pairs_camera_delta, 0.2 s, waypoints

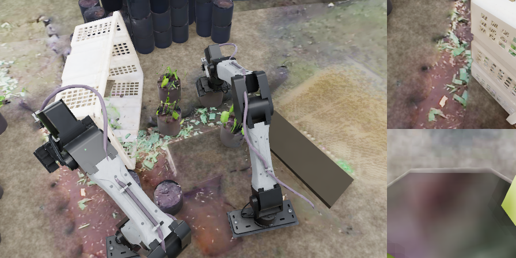R 73 -155 1330, -9 21 97, 96 -23 14, 73. L -315 32 827, -50 -2 87, 70 -60 39, 94. Camera 1084, 0 -56 -83

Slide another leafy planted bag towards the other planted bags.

R: position x=-40 y=+5 z=-28 rotation rx=+2.9 ry=-3.3 rz=-2.2 grip=-7 | L: position x=+0 y=+0 z=-1 rotation rx=-0.8 ry=+0.0 rz=+0.2 grip=+1
